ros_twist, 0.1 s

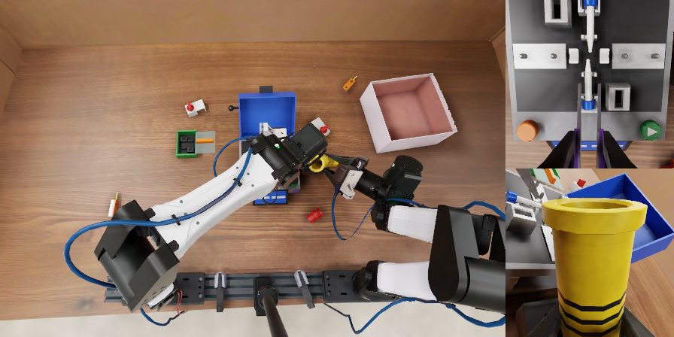R 302 -165 94, 59 77 -24, 72 -37 59, 34. L 270 -21 121, 28 0 -96, 3 -100 1, 19. Camera 63 31 787, 31 -1 -95, -1 -100 0

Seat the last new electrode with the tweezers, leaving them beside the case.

right_twist: {linear: {x: 0.000, y: 0.000, z: 0.000}, angular: {x: 0.00, y: 0.00, z: 0.00}}
right_gripper: {position: 0.022}
left_twist: {linear: {x: 0.002, y: 0.001, z: -0.007}, angular: {x: -0.02, y: -0.03, z: 0.00}}
left_gripper: {position: 0.018}
